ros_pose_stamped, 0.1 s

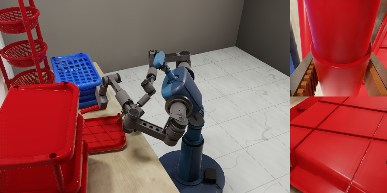R 480 201 91, 57 69 -44, 77 -64 0, 68. L 666 80 113, 31 -29 -90, -48 77 -41, 28. Base. Camera 84 1515 1232, 15 -81 -56, -98 -18 0
right_pose: {position: {x: 0.4799, y: 0.2007, z: 0.0910}, orientation: {x: -0.768, y: -0.361, z: -0.479, w: 0.224}}
right_gripper: {position: 0.0675}
left_pose: {position: {x: 0.6664, y: 0.0803, z: 0.1135}, orientation: {x: -0.278, y: 0.935, z: -0.188, w: 0.110}}
left_gripper: {position: 0.0284}
base: {forward: 0.0000, left: 0.0000, turn_left: 0.000}

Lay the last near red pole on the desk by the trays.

right_pose: {position: {x: 0.4799, y: 0.2006, z: 0.0908}, orientation: {x: -0.769, y: -0.361, z: -0.478, w: 0.224}}
right_gripper: {position: 0.0680}
left_pose: {position: {x: 0.6735, y: 0.0729, z: 0.0847}, orientation: {x: -0.233, y: 0.946, z: -0.156, w: 0.163}}
left_gripper: {position: 0.0000}
